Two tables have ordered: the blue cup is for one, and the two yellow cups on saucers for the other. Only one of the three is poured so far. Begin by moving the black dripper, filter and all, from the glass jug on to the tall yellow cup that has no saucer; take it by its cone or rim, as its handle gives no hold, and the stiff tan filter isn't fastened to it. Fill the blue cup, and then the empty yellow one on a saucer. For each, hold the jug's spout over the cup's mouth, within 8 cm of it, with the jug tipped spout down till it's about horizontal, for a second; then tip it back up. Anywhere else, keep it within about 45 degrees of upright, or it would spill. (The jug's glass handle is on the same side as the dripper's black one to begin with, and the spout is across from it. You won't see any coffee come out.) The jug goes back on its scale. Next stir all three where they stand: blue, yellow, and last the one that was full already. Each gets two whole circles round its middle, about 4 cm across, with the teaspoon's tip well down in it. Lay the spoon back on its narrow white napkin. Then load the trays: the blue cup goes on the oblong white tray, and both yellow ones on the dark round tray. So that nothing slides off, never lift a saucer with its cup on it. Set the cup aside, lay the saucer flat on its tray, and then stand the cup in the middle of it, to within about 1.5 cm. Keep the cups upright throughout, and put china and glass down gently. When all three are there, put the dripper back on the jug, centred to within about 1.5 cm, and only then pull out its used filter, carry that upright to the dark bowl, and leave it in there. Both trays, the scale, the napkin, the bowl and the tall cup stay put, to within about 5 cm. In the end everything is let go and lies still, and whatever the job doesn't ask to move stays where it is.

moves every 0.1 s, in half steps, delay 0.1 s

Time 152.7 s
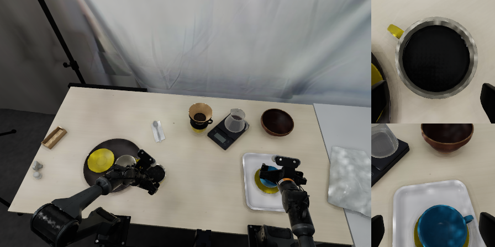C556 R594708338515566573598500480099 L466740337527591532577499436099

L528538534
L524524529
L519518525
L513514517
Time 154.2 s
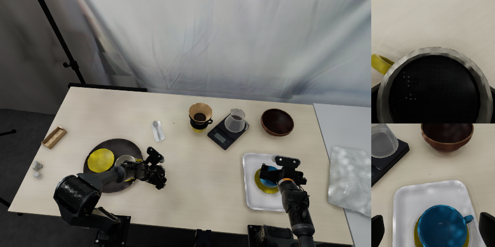C556 R594708338515566573598500480099 L472747344527591531576500435091

L498480500500500500485
L498460500500498500492
L488426503500494500492
L479396511504488500492
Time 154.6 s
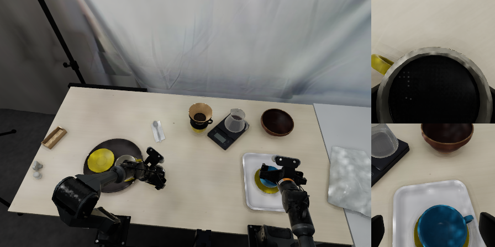C556 R594708338515566573598500480099 L471743342526592529576499435091

L459382520506480498490
L439380525504472500490
L406400533504464500490
L380418539504460500490
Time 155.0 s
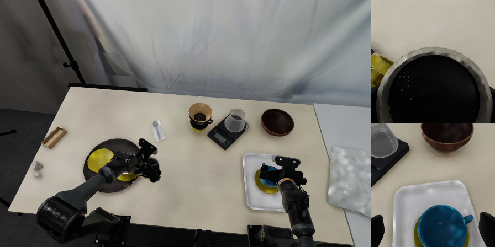C556 R594708338515566573598500480099 L463727346522592533584499446091

L356444544504454500490
L348460547504452500490
L347474549506450500490
L345482549506450500490
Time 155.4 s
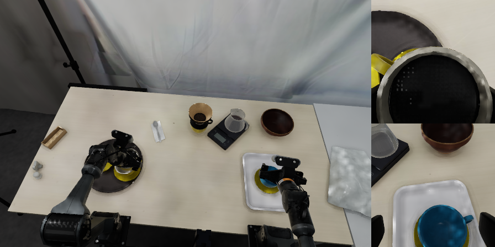C556 R594708338515566573598500480099 L438721353511592538596500473091

L349500549506452500490
L353512550506454500490
L376534547508462500490
L394550544508468502490
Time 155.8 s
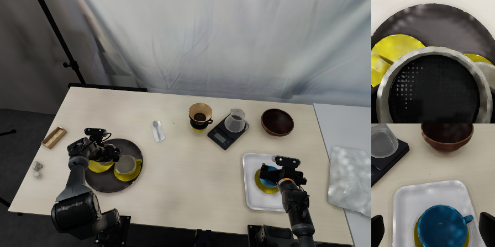C556 R594708338515566573598500480099 L415726359502593538600499499091

L424558534508476504490
L443562527508480504490
L467552518508486502490
L481542511506490502490
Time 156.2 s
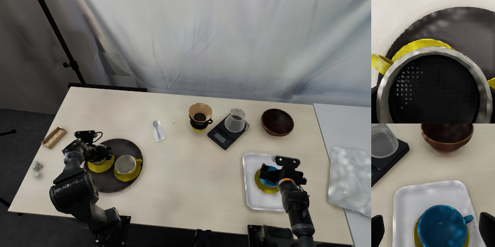C556 R594708338515566573598500480099 L405738363497592539600499510091

L488528509506494502490
L492518508506496502490
L494510508506498502490
L494506506504498502490
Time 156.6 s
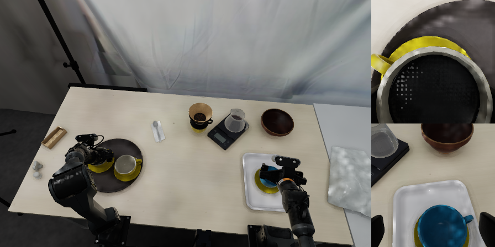C556 R594708338515566573598500480099 L405743363497592540599499511091

L494506506
L494508502
L496506500
L498506498
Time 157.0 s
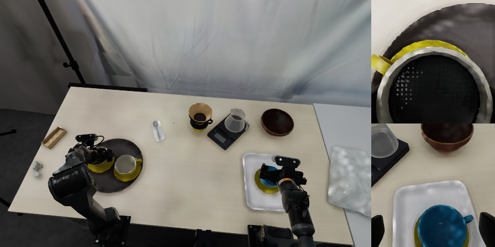C556 R594708338515566573598500480099 L404743365496591541599499512091

L500506496
L500504496
L500504496
L500506496
L500504496
L500504496
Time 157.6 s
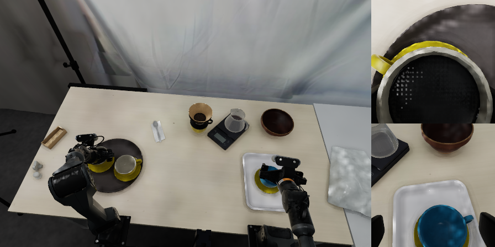C556 R594708338515566573598500480099 L404743365496591542599499512091

R485504515502492498500 L502504496500500500514
R470508530504482496500 L502504496500500500510
R443512555512468491500 L504504496500500500507
R426524572513458487500 L504500498
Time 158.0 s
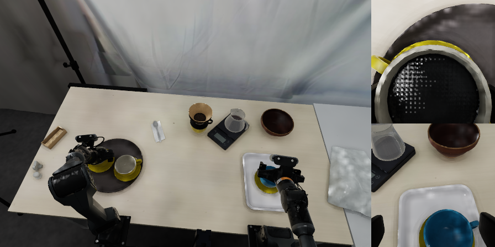C556 R590708342510563577599500487099 L404744364495591542599500512099

R405532588521450487500 L505492490
R395534596527448490500 L505486482
R388532603532448498500 L506478472
R386530603536448502500 L508472463
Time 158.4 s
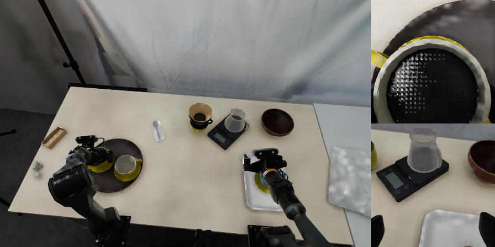C556 R574713358491553584599495514099 L404743362494591542599500513099

R382528601537448510500 L513464447
R379524599535448518500 L514458435
R378518603536450526500 L518432435510494503500
R378516603534450530500 L521410443523486509500
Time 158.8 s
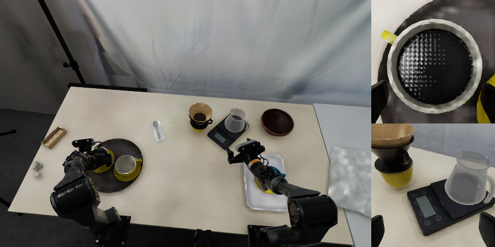C556 R556720375464537586592497540099 L406736354493589544599500514099

R383516599530456526500 L526380458541474512500
R389516594525460523500 L526360468555468513500
R414514575517474513500 L523378477549474509500
R437512558508486508500 L521404483536484504500
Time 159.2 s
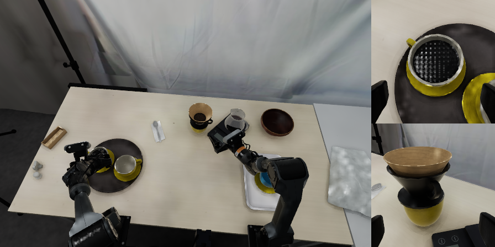C556 R539723392443519580581500558099 L408715349477573565595503531099

R464510528502494504500 L515448489518494501500
R483508513 L512476493506498500500
R496508504 L508488496
R502506504 L506492496
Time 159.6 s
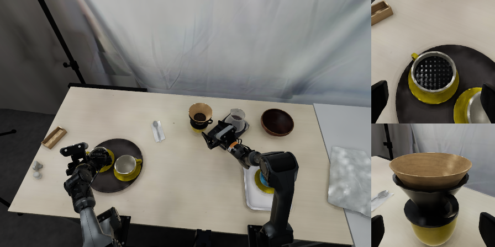C556 R534724395439517578579500561099 L410710348475568569594500534099

R502506504 L504492498
R502506502 L504490498
R502506502 L502492500
L502492500
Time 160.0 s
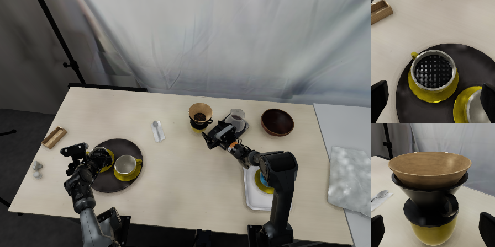C556 R534724396440517578579501561099 L410710347475568569594501534099

L500496500
hold
hold
hold
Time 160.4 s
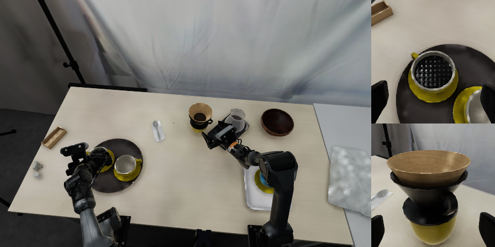C556 R534725396440517578579501561099 L410709347475568569594501534099

R487502515
R474506528
R460510544
R453516551
R453520553
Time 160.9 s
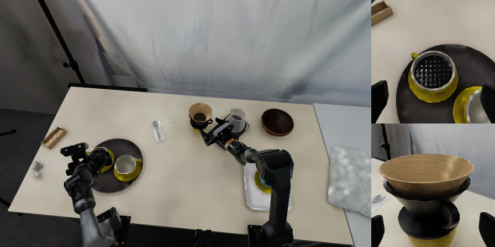C556 R529725402440515578579501561099 L410709347475568569594501534099

R457520553
R464518542
R470514536
R479512525500500498500
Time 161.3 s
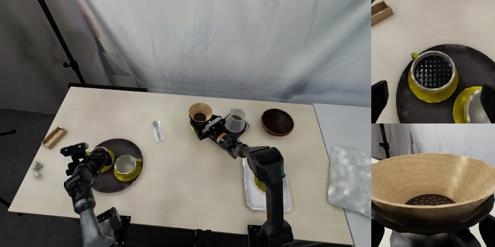C556 R522728410440516578579501561099 L410709347475568569594501534099

R483510519
R487508513
R489506511
R492504506
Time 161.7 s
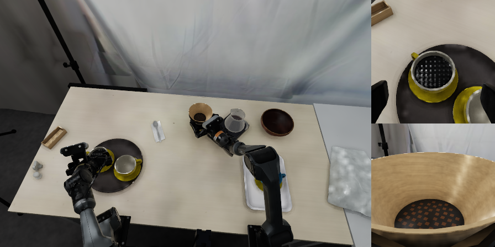C556 R520729413440515578579501561099 L410709347475568569594501534099

R496504502
R498504500
R498504500
R498504500
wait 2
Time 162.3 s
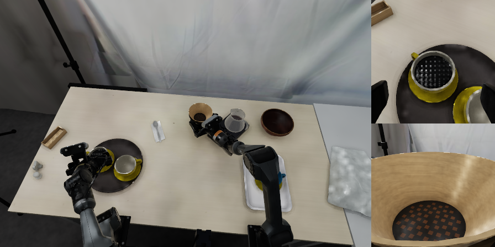C556 R520729414440516578579500561099 L410709347475568569594501534099

hold
hold
hold
R500498500500500500495
R500498500500500500495
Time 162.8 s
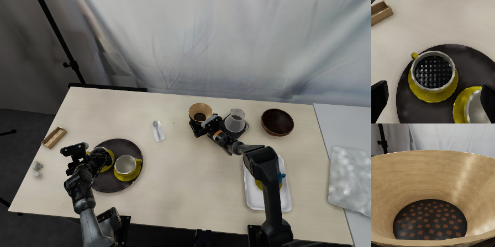C556 R520730413440516578579500561097 L410709347475568569594501534099

R500498500500500500491
R500498500500500500491
R500498500500500500491
R500498500500500500491
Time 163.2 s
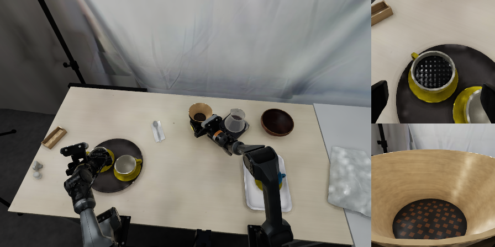C556 R520730413440517578579501561085 L410709347475568569594501534099

R500498500500500500491
R500496500500500500491
R500496500500500500491
R500496500500500500491
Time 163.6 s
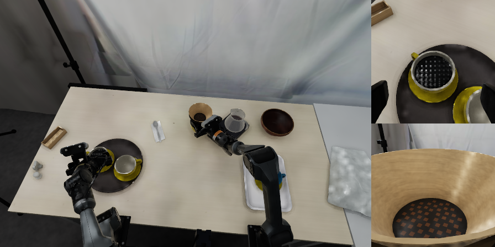C556 R519730413440517578579501561072 L410709347475568569594501534099

R502476500500500500491
R502458500500500500495
R516438501502502500495
R528418502504504502495
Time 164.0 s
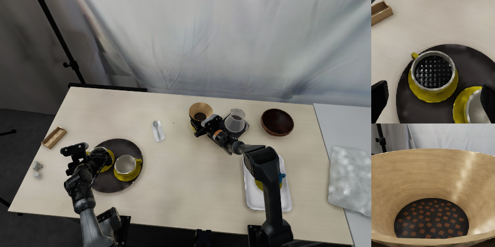C556 R520728414441520578580502560072 L410709347475568569594501534099

R575412508506514502505
R617416513506524502500
R651430517504536502500
R667442518504542502500
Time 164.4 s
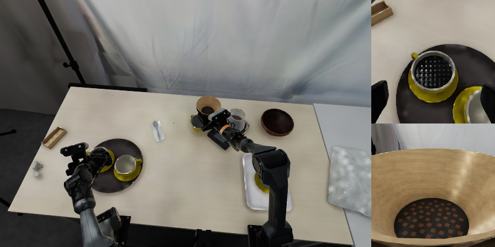C556 R535716415450519584586501551072 L410709347475568569594501534099

R667450518504544502500
R665454517506542500500
R633466512506532500500
R605476510506522500500
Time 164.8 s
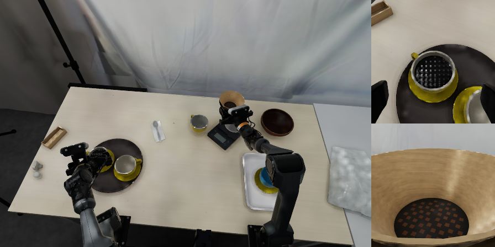C556 R561712419471520594596502529072 L410709347475568569594501534099

R558502505506512500500
R528522500506506500500
R508528500506502500500
R502528500508500500500
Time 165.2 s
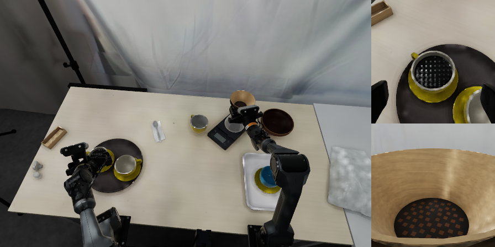C556 R568715419477521595597502523072 L410709347475568569594501534099

R502518500508500500500
R500508500510498499500
R500500500510498499500
R500502500508498500500
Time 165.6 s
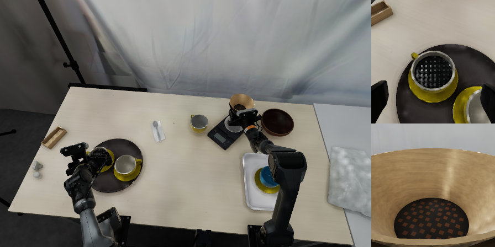C556 R568719419477519595597502523072 L410709347475568569594501534099

hold
hold
hold
hold
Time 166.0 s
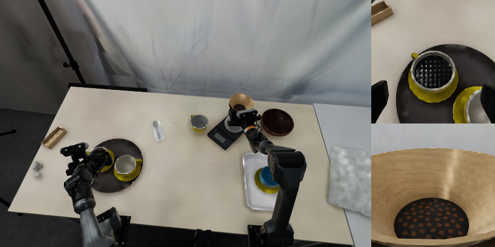C556 R568719420476518595597502524072 L410709347475568569594501534099

hold
hold
hold
hold
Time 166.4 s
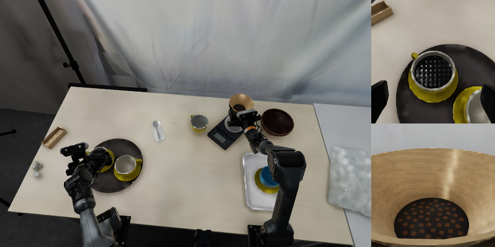C556 R568719419476517596597501524072 L410709347475568569594501534099

hold
R502500500500502500528
R500500502500502500528
R500500500498500500517
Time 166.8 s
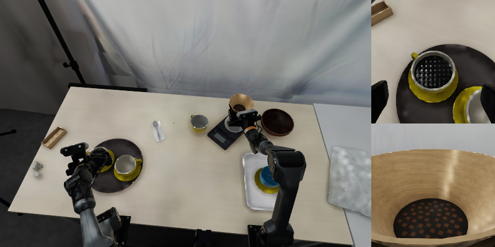C556 R568718420477516596597501523097 L410709347475568569594501534099

hold
R503500478
R509494455
R517486419
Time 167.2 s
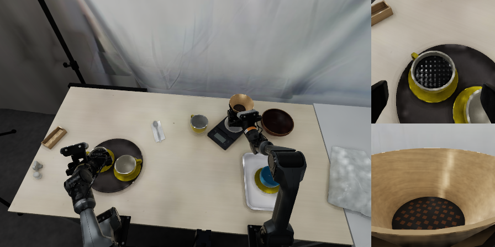C556 R569720417477518596597502523099 L410709347475568569594501534099

R522472397
R520460403501500490500
R515454419497502478500
R505438446489502455500
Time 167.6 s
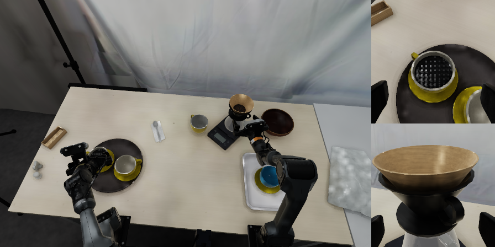C556 R573714401479519596598499522099 L410709347475568569594501534099

R502430462478504437500
R499428478468500428500
R493422486462496426500
R487420491454490431500
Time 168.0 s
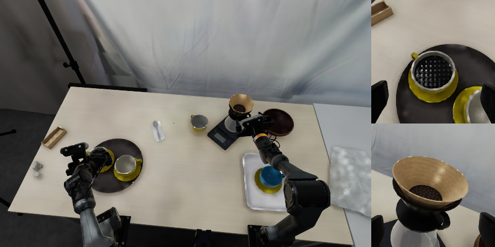C556 R574701397489537592591467524099 L410709347475568569594501534099

R479420489450484433500
R457442486447472445500
R443462485449466457500
R435490488454464467500
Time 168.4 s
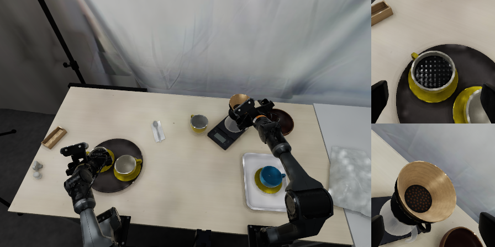C556 R569688397495561579572447545099 L410709347475568569594501534099

R433512490458466474500
R454532503469476484500
R473542514479484491500
R487534513488492497500
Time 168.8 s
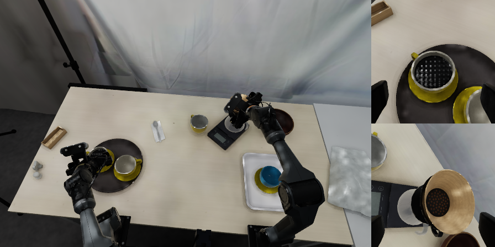C556 R561691398491575566558450564099 L410709347475568569594501534099

R494520506494496498500
R498504500
hold
hold
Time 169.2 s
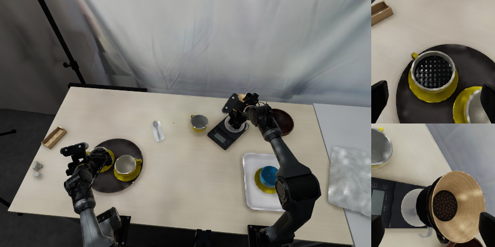C556 R560693399491576564556451566099 L410709347475568569594501534099

R498498500498502500460
R498498500498502500460
R500500500498500500460
R500502498498500500460
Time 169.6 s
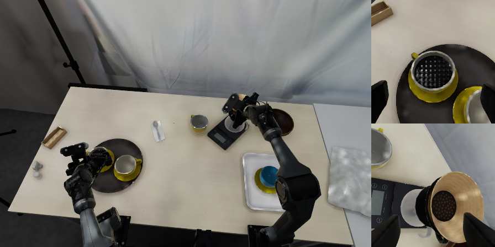C556 R560693399491576564556451566052 L410709347475568569594501534099

R501518510498500500469
R501532524498500502486
R502540530
R502538536500500502500
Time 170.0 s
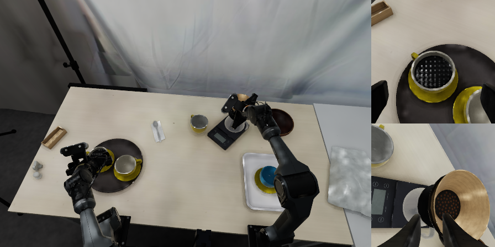C556 R560698400491578561557454568022 L410709347475568569594501534099

R502526532
R504518528
R503510522
R503504520506500502500
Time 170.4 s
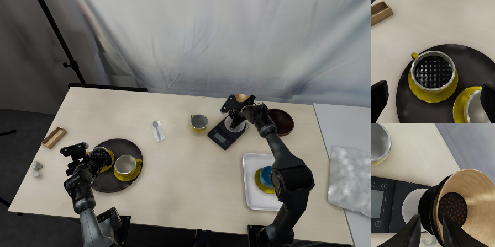C556 R560703404491579560557454569022 L410709347475568569594501534099

R501500514
R501494512
R501492510
R500494508
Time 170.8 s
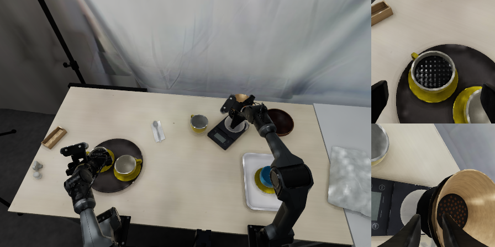C556 R560704404490579561557454568022 L410709347475568569594501534099

R500494508
R500494508
R502496506
R502498504
hold
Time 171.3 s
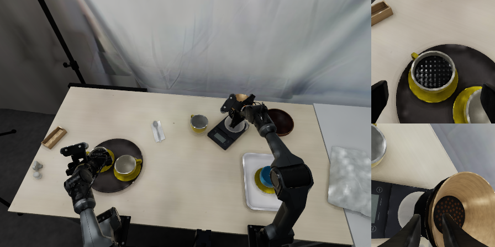C556 R561703406490577563557453567022 L410709347475568569594501534099

hold
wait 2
R500500500500500500495
R500500498500500500495
R500500500500500500490
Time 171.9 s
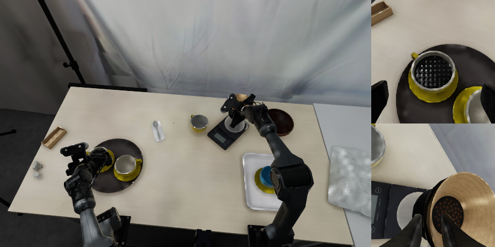C556 R561703406490577563557453567018 L410709347475568569594501534099

R500500500500500500491
R500500498500500500493
R500500498500500500495
R500500498500500500495
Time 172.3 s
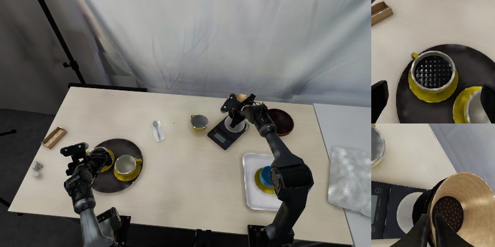C556 R561703406490577563557453567004 L410709347475568569594501534099

hold
R500480498
R500460498
R500424498
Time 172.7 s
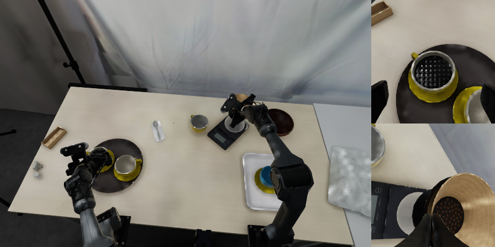C556 R561702406490577562557453567002 L410709347475568569594501534099

R502394498504500500505
R512392497506502502500
R522404495508506502500
R554434495506512500500
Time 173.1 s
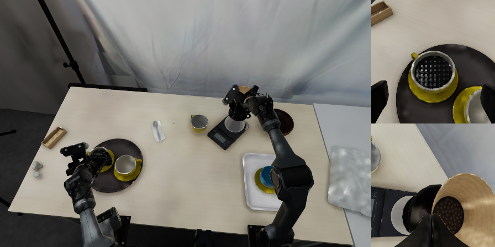C556 R562688407490576564558452566002 L410709347475568569594501534099

R580454497506518500500
R622472501506528500500
R650478503508536500500
R663490505508540500500
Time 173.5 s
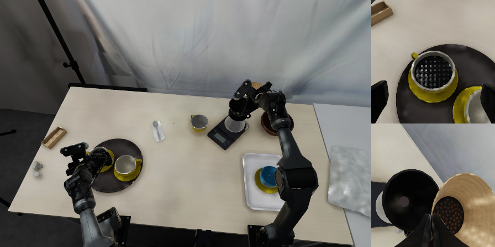C556 R578684407498575566566451557002 L410709347475568569594501534099

R665502507508540500500
R641530506506534498500
R619560507502528498500
R587606507498520498500
